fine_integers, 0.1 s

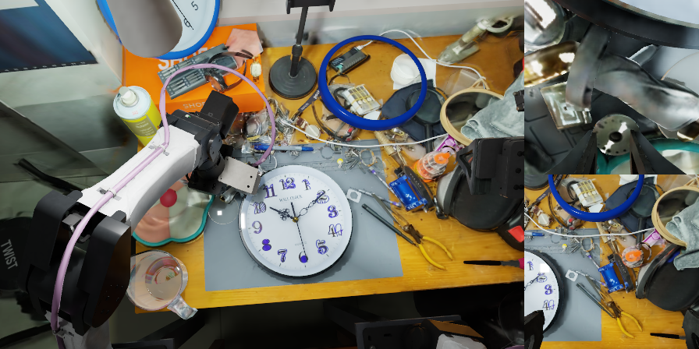R 277 -331 311, 48 0 -88, -1 -100 -1, 90. L 354 73 19, -4 -9 -100, -94 34 1, 21. Camera 146 -1 760, 27 -2 -96, -8 -100 0
27740,-33135,31088,-30353,195,-7809,8960,35353,7331,1853,17528,-25021,743,2076

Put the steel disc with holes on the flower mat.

27743,-33131,31099,-30351,192,-7816,8960,35411,7415,3196,17531,-25027,763,1658
